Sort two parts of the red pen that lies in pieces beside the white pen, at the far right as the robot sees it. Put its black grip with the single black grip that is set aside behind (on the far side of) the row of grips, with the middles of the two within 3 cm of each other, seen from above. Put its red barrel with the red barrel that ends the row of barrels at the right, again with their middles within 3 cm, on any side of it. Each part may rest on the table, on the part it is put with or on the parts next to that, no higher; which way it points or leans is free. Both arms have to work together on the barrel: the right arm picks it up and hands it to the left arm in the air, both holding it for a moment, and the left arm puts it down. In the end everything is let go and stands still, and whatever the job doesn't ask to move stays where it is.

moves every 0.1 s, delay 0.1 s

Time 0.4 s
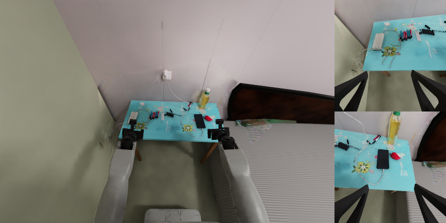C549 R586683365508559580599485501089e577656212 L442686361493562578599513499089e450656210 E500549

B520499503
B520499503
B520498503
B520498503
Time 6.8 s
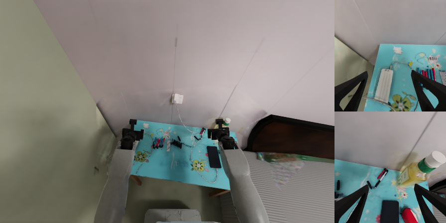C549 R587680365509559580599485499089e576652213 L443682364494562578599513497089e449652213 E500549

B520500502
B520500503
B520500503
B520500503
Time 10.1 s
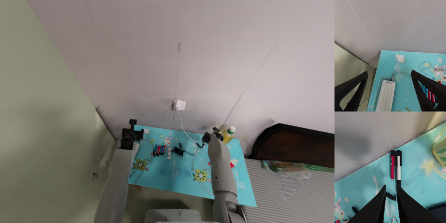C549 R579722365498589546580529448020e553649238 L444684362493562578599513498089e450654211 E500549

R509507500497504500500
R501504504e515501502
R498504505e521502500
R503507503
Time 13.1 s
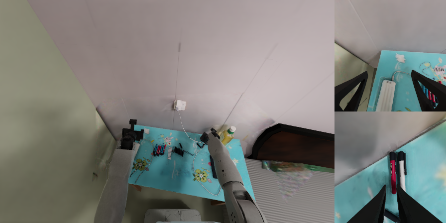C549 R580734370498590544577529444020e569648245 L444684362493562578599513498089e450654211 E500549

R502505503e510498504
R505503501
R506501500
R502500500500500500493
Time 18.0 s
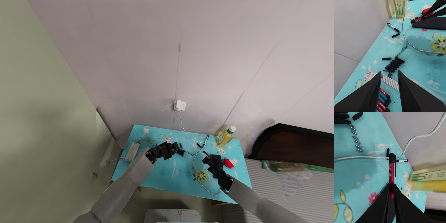C549 R579718327493555583558434548009e636630207 L516701335566562542532528409033e425648220 E500549

R485494506509488489492 L524505493501512502500
R482495506509488489492 L525504494502512501500
R481494506509488489492 L526504494501512501500
R480493508509488488492 L526504494501512501500
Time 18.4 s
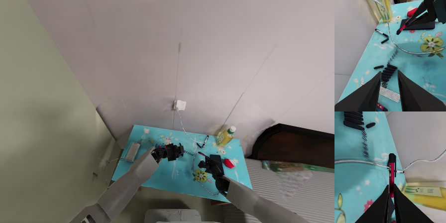C549 R572717327486546588537421548009e637630210 L526704331571564531515530406033e427647226 E500549

R481493509508489489492 L524503495502512501500
R489494508505493494492 L515501498501507501500
R488495508505493494492 L511502501501504501500
R485496506506492493492e495503506 L510503501501504500500
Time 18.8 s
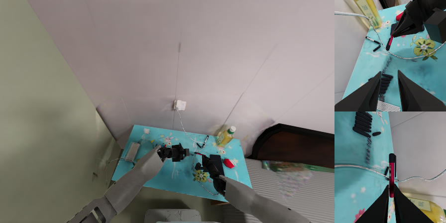C549 R566715329479540589520412544009e637630214 L534705328574564522502531405033e430647231 E500549

R485497505506493493492e495504506 L510505499500504501500
R490497504503496497492 L508501500
R492497504503497497492 L505500502
R492496504503496496492 L503502501
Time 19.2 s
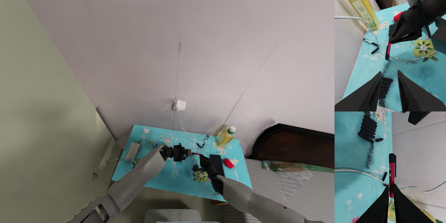C549 R562715330475537589509409540009e636631217 L537707328574564519498531405033e432648233 E500549

R491497505503495496492 L503503501
R490496505503496497492 L504503501
R491497505503496496492 L505502501
R491497503503496497492 L504501501
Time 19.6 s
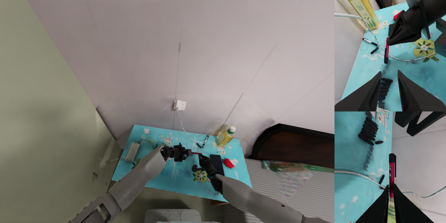C549 R560714331471535589501407537009e635631219 L538708328574565519498530405033e433648233 E500549

R494498502502498499492 L502501501
R497498502
R497498501
R497498501
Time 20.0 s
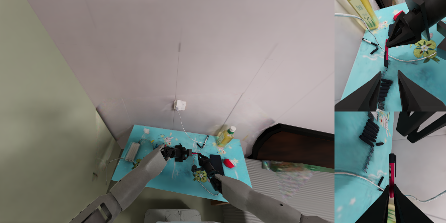C549 R559714332470535589498407536009e635631220 L538708328574565519498530405033e434648234 E500549

R496498501
R497498501
R498498501
hold
hold
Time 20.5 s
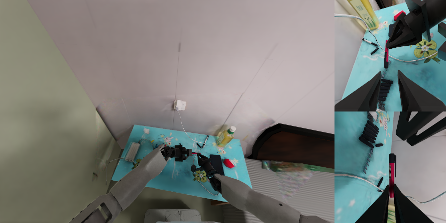C549 R558714332470534589498406535009e635631220 L538708328574565519498531405033e435648234 E500549

L507505504500501499500
L512509508500502498500
L515509509
L512504508500501498500
L509504505
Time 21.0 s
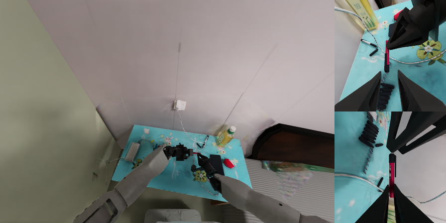C549 R558714332470534589498406535009e635631220 L542712331575564518496531405033e439648237 E500549

L507504503
L507505502
L506503501
L505503502
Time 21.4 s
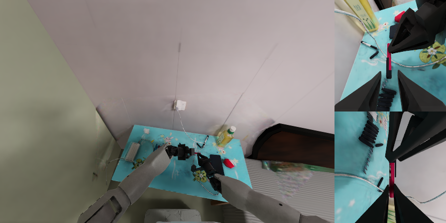C549 R558714332470534589498406535009e635631220 L545714332576563517496531405033e442648239 E500549

L505503503
L505504502
L504502500500500499483
L502500500500500499483
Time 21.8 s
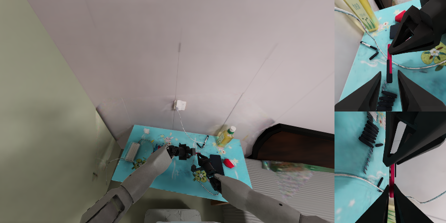C549 R558714332470534589498406535009e635631220 L547715333576563518496531405029e444649239 E500549

L500500500500500500475
L499500500500500500484
L499500500500500500488
L500500500500500500488
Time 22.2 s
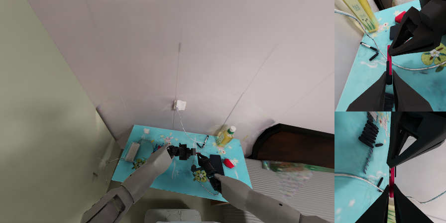C549 R558714332470534589498406535009e635631220 L547715333576562517496531405013e444649239 E500549

L500500500500500500488
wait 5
R500500500500500500518
R500500500500500500518
R500500500500500500515
hold
hold
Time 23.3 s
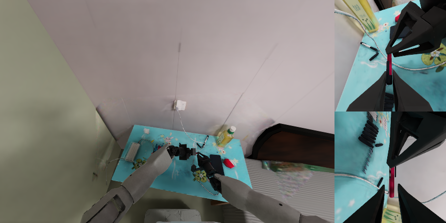C549 R558714332470534589498406535026e635631220 L547715333576562518496531405013e444649239 E500549

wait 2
R513496497496502502500 L486501500500497500490
R526492494493504504500 L472502501499494500490
R532490501490506506508 L468504502499488501490
R533494507487507507508 L473508497498485502490
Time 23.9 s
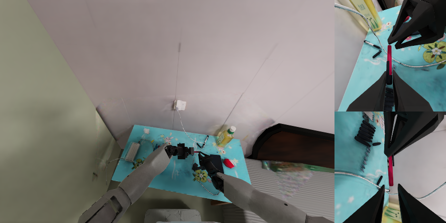C549 R562711332471538588505409541027e638629219 L542713335575562523502532405013e442649237 E500549

R525496509485507508500 L482509492497485502490
R519492511486507509500 L488506490497485501490
R518493512486508508500 L487503494498484501490
R518494514486508508500 L485503496498484501490
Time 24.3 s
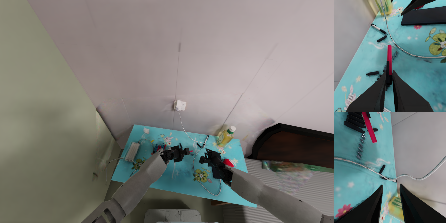C549 R572710336475553581520421558033e643624219 L533717334566565537522530407013e439650228 E500549

R518494516486508508500 L486504495498484500490
R518493520487508507500 L487504494498484500490
R516494522487509507500 L487505493497484500490
R513497522486509507500 L488505494497485500490
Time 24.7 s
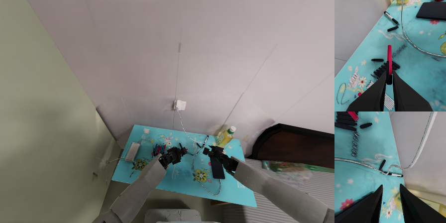C549 R579708341477567571536438570033e645622222 L526718335555567550543530414013e441652218 E500549

R511500522485509506500 L487504495498484500490
R506501523486509506500 L486503496498484501490
R502502526486510506500 L487504494497484500490
R501505526486510506500 L488504494497484500490
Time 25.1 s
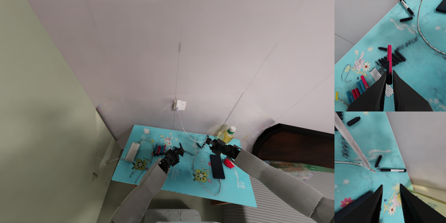C549 R584709349479579558550458576033e642623230 L519720334541569560560529426013e445653210 E500549

R497507526486510505500 L488504495498484500490
R495508525486510505500 L488504495498485500490
R492510524486511504500e470513529 L488504495498484500490
R490510522486511504500e468512530 L487504496498484500490
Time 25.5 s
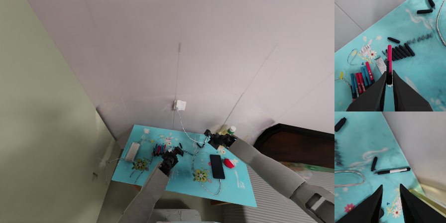C549 R584713358481589542563478574033e633627240 L512721334525570566575529441013e453654203 E500549

R485512517486511504500 L489504495498484500490
R483512513485511504500 L489504494498484500490
R479512507485511503500 L488504495497484500490
R484505505492506502500e481503516 L495503495498491499490e511499496
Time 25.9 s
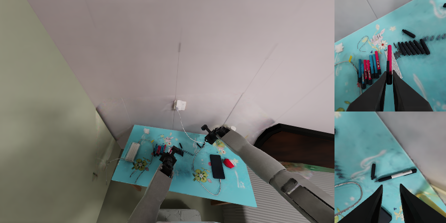C549 R581719363482595526576496565033e622630251 L505722334508572569587529459013e462654199 E500549

R481506501492506502500 L495502497499491499490
R488505499494505502500e488502509 L493503498499494500490e501500500
R489507496493505501500 L491502501499493501490
R484505495494505501500 L496504498499494500490
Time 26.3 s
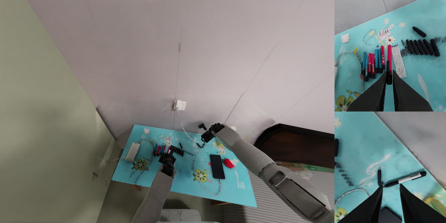C549 R575720364482597517581505559033e615631257 L502723333500572569591529470013e466653197 E500549

R490505495495504500500e494500506 L497503498499495500490e500500502
R488503497496502501500 L498501499499496500490
R492501499496503501500 L496502500499497501490
R501497504498504499500 L491501501500496501490
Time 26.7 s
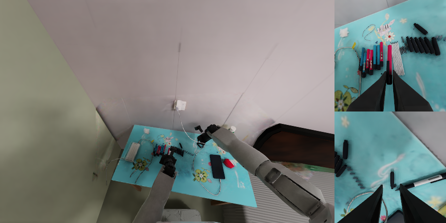C549 R567724359479597509583512555033e614630260 L501724332496574567593528475013e467653197 E500549

R506498507500503498500 L497502502
R504502505 L501504503
R501507501e500494508 L501506503
R497510498e500494508 L500504505e494501508
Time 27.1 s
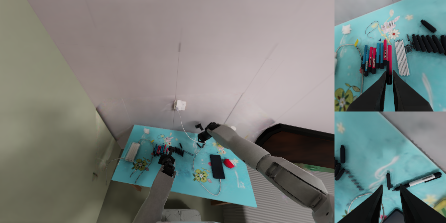C549 R569723362482598510585511551033e616626265 L499726332494574567593529477013e468653198 E500549

R498507500 L500502506e493501509
R502501504 L499501505
L495500503
L497500501
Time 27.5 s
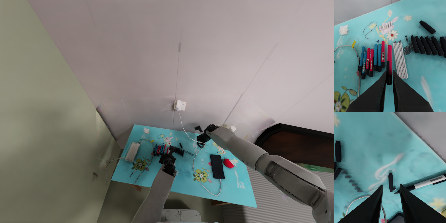C549 R568727360482598508585511551033e615626266 L500727333494574567593528477013e467654200 E500549

hold
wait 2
R498508500 L498506507500498500490
R497515500500499501500 L498510513500497499490
R496517499 L500511515500497499490
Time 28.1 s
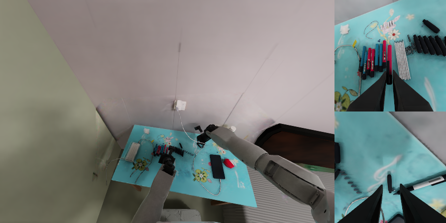C549 R569728361482598509585511551033e615626266 L499729335493574567593529478013e467654202 E500549

R495514498 L504506515500497499490
R496510500 L504504511
R497506500e498495508 L504503508e497500511
R498505500e499494508 L502504506e493501510
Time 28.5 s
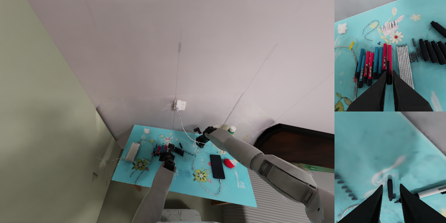C549 R567734360481598508585512552033e611627268 L499732339491574567594528482013e470654207 E500549

R501502504 L498505505
R501502506 L497505506
R500505502 L499505506
R498504500 L500503505
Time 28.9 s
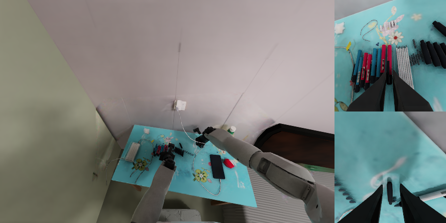C549 R568735361481598509585512552033e611625270 L499734341491574567594528481013e469654210 E500549

R496503498499499500481 L500500503
R497502498499499500481e501495505 Le493500503
R499501499500500500489e503494506 Le492500503
R500498502
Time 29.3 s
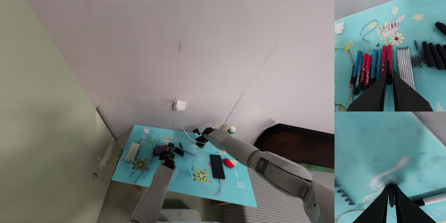C549 R566737361481598508584512552012e610625271 L499734342491574567594528482013e468654212 E500549

R502499502
hold
R500502498 L502500499
hold
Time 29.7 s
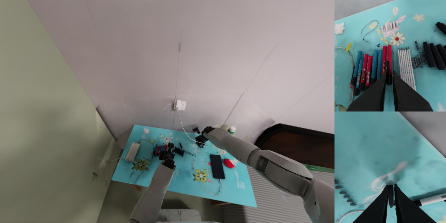C549 R566735362481598509584512552012e610624272 L499734342491574567594528482013e467654212 E500549

Re502494506
Re503493506
R502499502500500500488 Le493500503
R501499502500500500488 Le493500503
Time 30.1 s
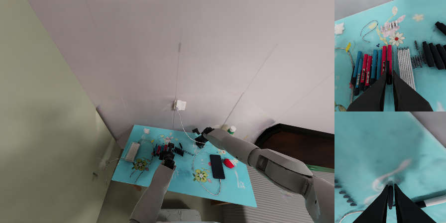C549 R566736361481598509584512553010e610623273 L499735342491574567594528482013e467654212 E500549

R500500499500500500493
R499500499500500500493
R499501499500500500493
hold
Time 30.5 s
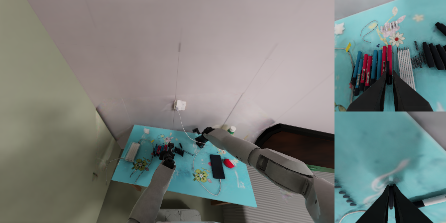C549 R566736361480598508584512552008e611623273 L499734342491574567594528482013e465654213 E500549

hold
R504486499 L500500500500500500514
R509473499 L500500500500499500507
R523471498503501501493 L501500500500499500505
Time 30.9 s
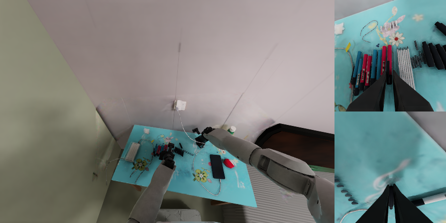C549 R565734360480598508584513553008e613622272 L499734342491574567594528482017e465654213 E500549

R537476500506502500493
R543481497506503500493
R530491494503502499493
R521494482504502500493e529489483 L500493497
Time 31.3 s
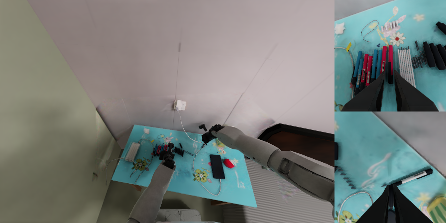C549 R578723362480597517585509552008e627617266 L499735342491574567594528482020e465654213 E500549

R514489475507503501493e535488474 L499486494e490500491
R514484468508503502493 L498482493e488500488
R520493478504503499493 L496490494
R515498473503503499493 L487492490500500500510
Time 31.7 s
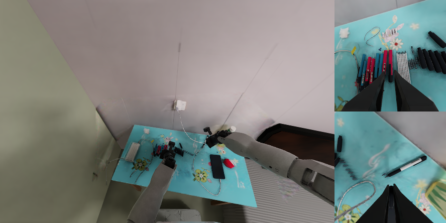C549 R582718354479594526587505549008e639613257 L500728342492573568595527482020e463654211 E500549

R502496469506503500493 L481489486500500500510
R493491462507503502493 L476485484500500501506
R500499468503502500493 L482492488
R500504469503503499493 L485492488499501500511
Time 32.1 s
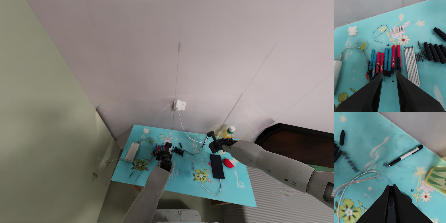C549 R583716343481592535589501546008e646611247 L493724338490573568594528483028e458654205 E500549

R493502470505504499493 L483489486499501499511
R483499464506504500493 L477484485501500500507
R489501474503502500493 L481492488
R485509477502503499493 L484493487499500501511
